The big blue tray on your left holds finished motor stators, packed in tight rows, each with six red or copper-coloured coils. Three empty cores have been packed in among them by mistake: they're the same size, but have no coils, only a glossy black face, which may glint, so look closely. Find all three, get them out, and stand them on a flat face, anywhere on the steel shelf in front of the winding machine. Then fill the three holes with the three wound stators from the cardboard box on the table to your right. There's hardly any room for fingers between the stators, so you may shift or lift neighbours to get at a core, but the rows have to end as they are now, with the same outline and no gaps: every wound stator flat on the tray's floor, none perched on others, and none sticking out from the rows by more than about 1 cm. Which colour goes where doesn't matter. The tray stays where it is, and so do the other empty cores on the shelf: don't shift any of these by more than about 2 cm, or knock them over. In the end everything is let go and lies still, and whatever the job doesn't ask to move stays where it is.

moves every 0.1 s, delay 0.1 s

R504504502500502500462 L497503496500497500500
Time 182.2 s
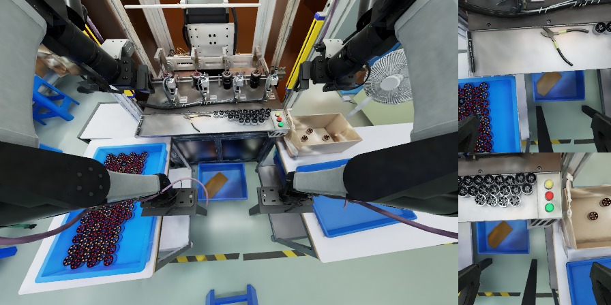C562 R563571345495589545600502507090 L429570337499590544600499505090

R508507503500503500462 L493506493500495500500
R517517507500507500481 L485511484500488500500
R527522513501511499500 L477513477502481500500
R538532520502515499500 L468517468503474501500
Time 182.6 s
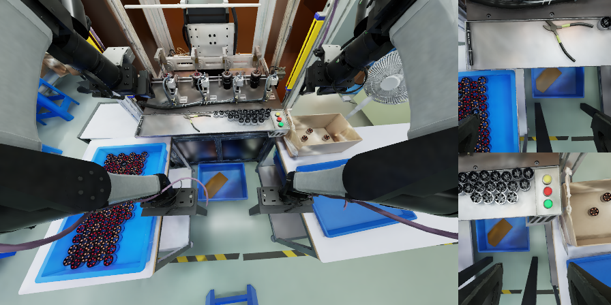C562 R566575345496591542600503504052 L427574333497591542599498511090

R547537526503518498500 L463521463503469501500
R555544530503522498500 L459524462503467501500
R559546533504523497500 L458525462502466501500
R562546535505524496500 L458525463502466502500
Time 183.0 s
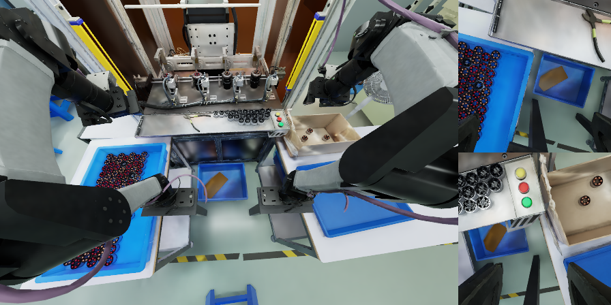C562 R578590349502592538599504485052 L417583319485591538591498541090

R563545536506525496500 L458525463502466502500
R565544536506526495500 L458525462503467503500
R565544535506526495500 L457525462503467503500
R566545533506526495500 L457525462502467503500
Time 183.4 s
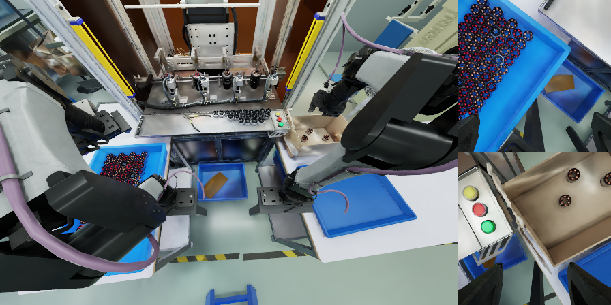C562 R595608358512593535592503462052 L404594305472592529569498572090

R566546532505526495500 L456524463502468504500
R562544529505525494500 L456525462502468504500
R558540529505523494500 L455526461501468504500
R545532525507517493500 L454526461501468504500
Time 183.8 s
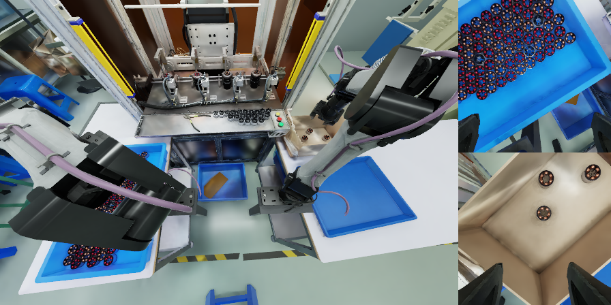C562 R611628365519594528581501441052 L393604290465592517539498592090

R535529520507512493500 L453525461501468505500
R524530514506508494500 L456521464500470505500
R517535509505505495500 L460517468500473506500
R512533504503504496500 L468510476500479506500
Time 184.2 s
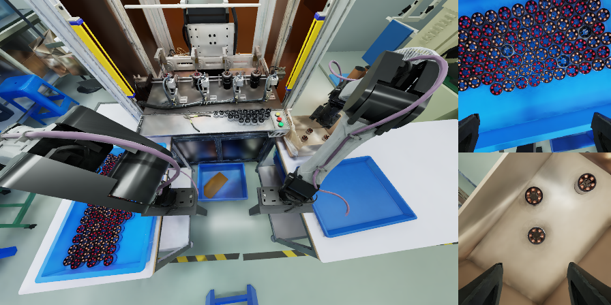C562 R618639370525592529574501433052 L382615277463593503507499600090

R510526502502503497500 L475506481500484506500
R511511504503503496500 L484501489500490505500
R511503505503503496500 L490500493500494504500
R510501503502503497500 L495499496500496502500
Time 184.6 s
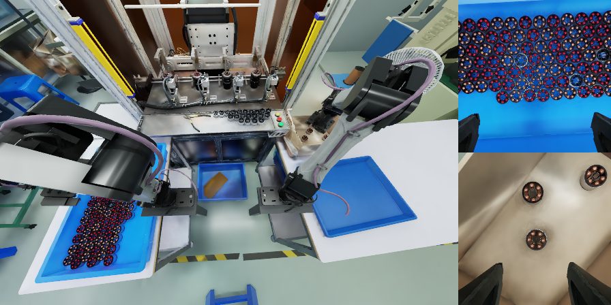C562 R619647371526592530574501432052 L376617272459591498493499600090

R508502500501503498500 L497500496500497501500
R508503499500502498500 L497500496
R508503499500502498500 L497500496
R507503499 L498500497
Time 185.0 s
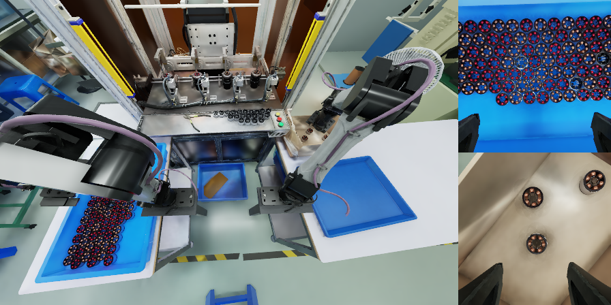C562 R619647371527591531573501432052 L375617272459591497491499600090

R505502500 L499499498
R503500501
R501498501
R501498501
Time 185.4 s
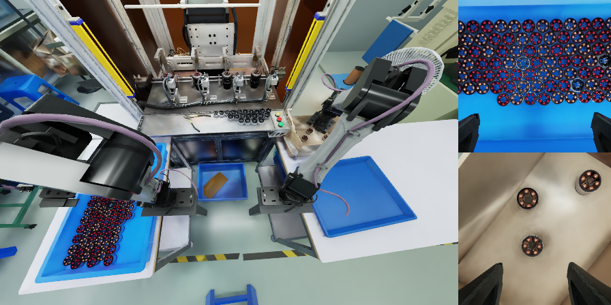C562 R621648371528591530572500431052 L375617271458591496490499599090

R500498501
R500498501
R500498501
R500498501
R500498501
R500498501
hold
R500498501
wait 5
R500504502 L497505499500502501460
R500509502 L495511498500504502460
R500521503 L490526496500509503464
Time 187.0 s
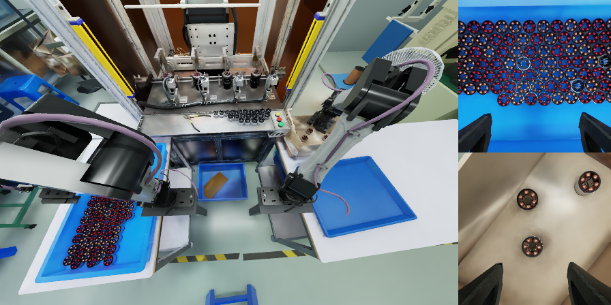C562 R621648371529591530572500431052 L374618271458590496489499599060

R499534504 L486540496501514503484
R498540503 L477556496501521505492
R497538502 L468563497502527509500
R497531502 L460565498503531513500
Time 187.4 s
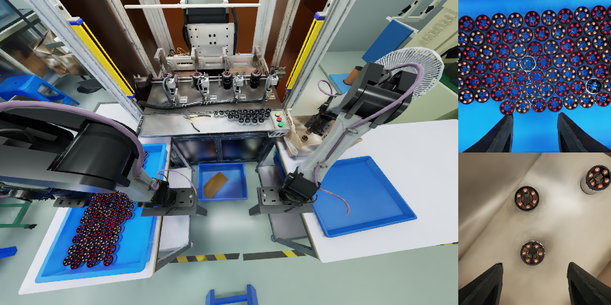C562 R621656372528591530572500431052 L373633266460592499498500600035

R498527501 L454562499503533517500
R497525499 L453550501503531519500
R496525497 L456540503503529520500
R495520496 L463524505502523519500
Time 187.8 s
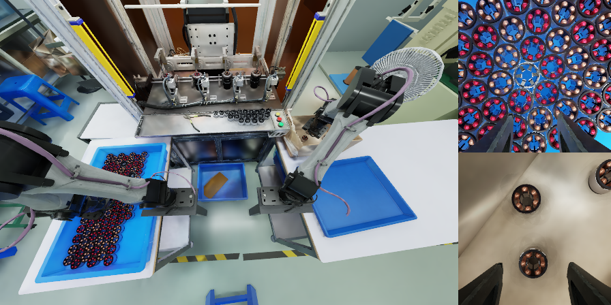C562 R622662373529590531572501430052 L367658263461591513521495598035

R494516495 L467514506502518517500
R494513495 L475508507501513513500
R493512494 L483509507501509509500
R493513493 L490506506502506506500
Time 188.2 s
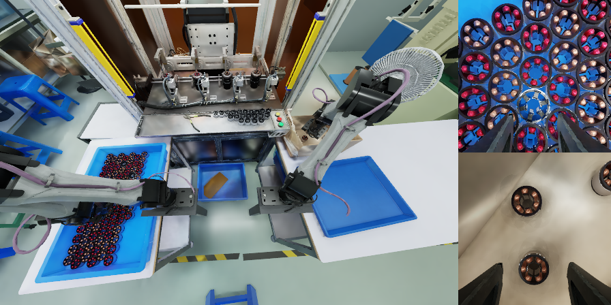C562 R623663374530590532572501430052 L360666262453586519534498594035

R493513493 L494503506502505504500
R494512493 L495500506502504504500
R495507495 L496500506503504503500
R497502499 L498501506503504502500
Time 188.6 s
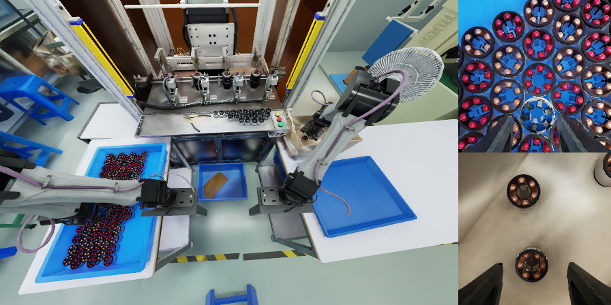C562 R621666372529591530572500430052 L359667262450585519536500593035

L500502507503503501500
R499499502 L500502506502503500500
L500501504
L499500503
